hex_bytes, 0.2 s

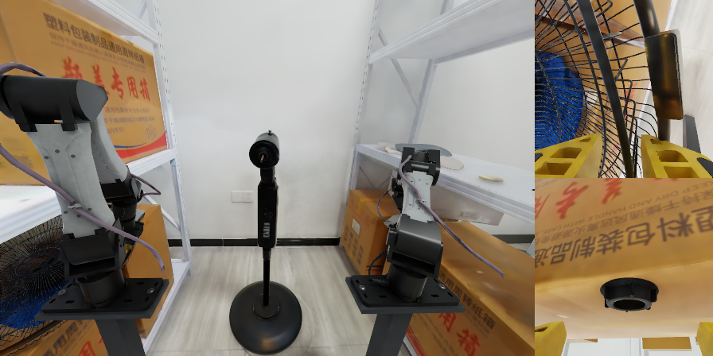R 654 480 711, 50 85 -19, 33 2 94, 80. L -457 409 514, -37 91 17, 92 33 23, 24. Camera 1127, 0 32 95, 100 -2 0

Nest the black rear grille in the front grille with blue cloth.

80080080080080080025E7FF8078057DD8127FFBFC
